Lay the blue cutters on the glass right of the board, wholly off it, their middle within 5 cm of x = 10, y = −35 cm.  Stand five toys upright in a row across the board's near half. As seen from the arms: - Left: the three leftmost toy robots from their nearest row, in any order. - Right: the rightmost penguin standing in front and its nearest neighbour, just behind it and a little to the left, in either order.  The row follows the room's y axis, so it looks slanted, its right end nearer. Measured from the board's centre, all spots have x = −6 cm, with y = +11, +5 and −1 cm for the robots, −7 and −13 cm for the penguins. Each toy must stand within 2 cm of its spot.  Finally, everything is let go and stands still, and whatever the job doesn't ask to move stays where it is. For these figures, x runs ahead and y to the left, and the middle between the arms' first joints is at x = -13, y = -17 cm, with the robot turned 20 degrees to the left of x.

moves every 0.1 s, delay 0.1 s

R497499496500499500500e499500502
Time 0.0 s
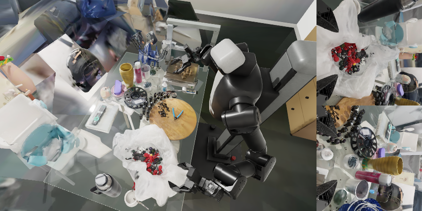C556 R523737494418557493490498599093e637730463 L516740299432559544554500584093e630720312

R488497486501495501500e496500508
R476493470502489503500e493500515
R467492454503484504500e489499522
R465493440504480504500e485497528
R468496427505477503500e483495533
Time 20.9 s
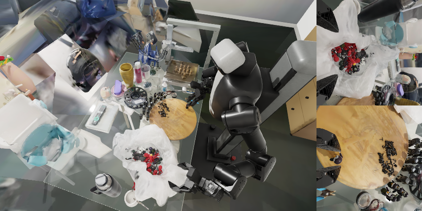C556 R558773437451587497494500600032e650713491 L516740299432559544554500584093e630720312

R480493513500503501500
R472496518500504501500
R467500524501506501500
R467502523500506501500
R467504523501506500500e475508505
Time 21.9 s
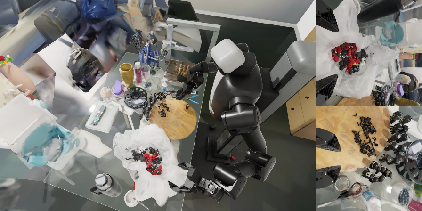C556 R533774453450587505509500600032e632721492 L516740299432559544554500584093e630720312

R480501513500504500500
R474503517500505500500
R470503520500505501500
R480502513
R484501512500502500500
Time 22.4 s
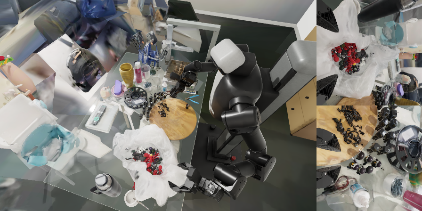C556 R522776460450587507516500599032e624723492 L516740299432559544554500584093e630720312

R484501511500503500500
R484501510
R488501508
R490501507500501500500
R492501505
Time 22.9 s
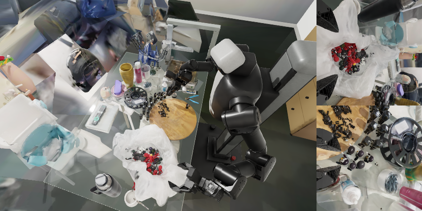C556 R516777465451587509519500598032e619723492 L516740299432559544554500584093e630720312

R494501503500501500500
R495501502
R495501503
R494501503500501500500
R495501503
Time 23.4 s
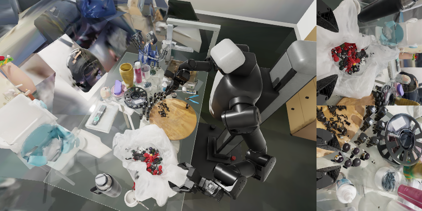C556 R513777467451587510520500598032e617723492 L516740299432559544554500584093e630720312

R497500502
hold
hold
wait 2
R500506500
R500512500
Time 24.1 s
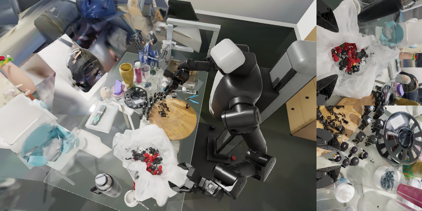C556 R512777468451586510520500598032e616723492 L516740299432559544554500584093e630720312

R501511499
R502509498
R501509499
R501510499
R501508499
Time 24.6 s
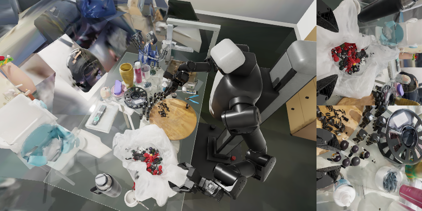C556 R512782468451586510520500598032e617723491 L516740299432559544554500584093e630720312

R501507498
R501507498
R502507498
R502507499
R501504499
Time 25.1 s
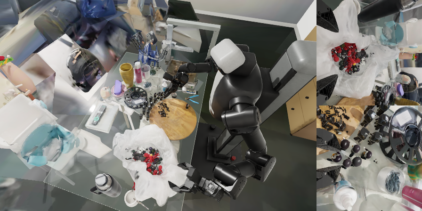C556 R512785468451586510520500598032e617724491 L516740299432559544554500584093e630720312

R501502499
hold
hold
R501501500500500500479
R501501500500500500479
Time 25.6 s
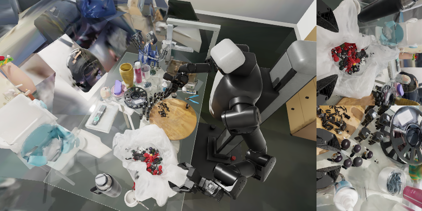C556 R512786468451587510520500598027e617724491 L516740299432559544554500584093e630720312

R500500500500500500485
R500500500500500500492
R500500500500500500492
R500500500500500500492
R501496499
R502492498
R501484499
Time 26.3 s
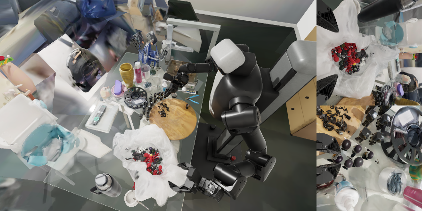C556 R513784467451587510520500598020e617724491 L516740299432559544554500584093e630720312

R500478500
R500476499
R501478497
R506482492500499501490
R509485488500497501490
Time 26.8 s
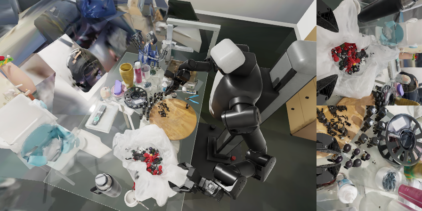C556 R515774465451587510520500598020e617723491 L516740299432559544554500584093e630720312

R516491481500493500490
R521494476501491500490
R517497482501494500490
R518500481500492500490
R522501477500489500490
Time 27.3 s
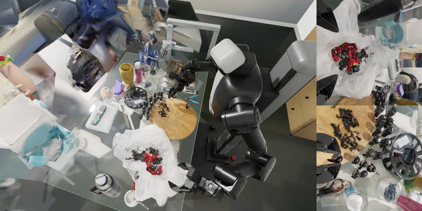C556 R522771455450586504507500600020e621723492 L516740299432559544554500584093e630720312

R525501473500488499490
R525501473500488499490e508494508
R524501473500487500490e508493508
R523501475500488500490
R524501474500488500490
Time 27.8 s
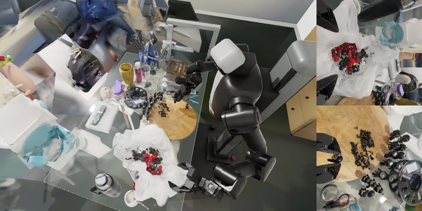C556 R534772441450587492485500599020e626721494 L516740299432559544554500584093e630720312

R525501473500488500490
R525501472500488499490
R524504473500489500490
R520506476500490500490e501495507
R518505482500493499490e498495508
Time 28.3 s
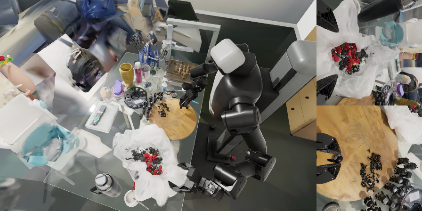C556 R546774428453587483466500594020e628720495 L516740299432559544554500584093e630720312

R511507489501495500490
R509510490500495500490
R508509492500496500490
R505509497
R503509498
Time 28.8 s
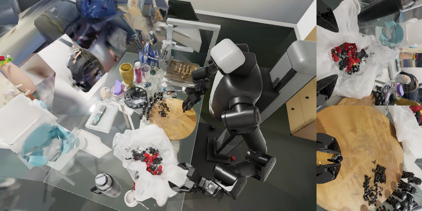C556 R549777423454586480459500591020e628718496 L516740299432559544554500584093e630720312

R503509499
R503507499
R503507500
R502507500
R502507500
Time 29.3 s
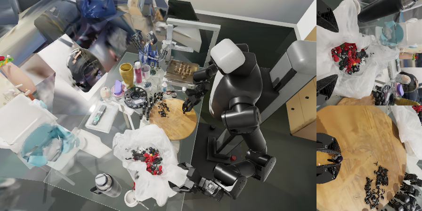C556 R550781423454586480459499591020e629718496 L516740299432559544554500584093e630720312

R502506499
R502503500
R502501500
hold
hold
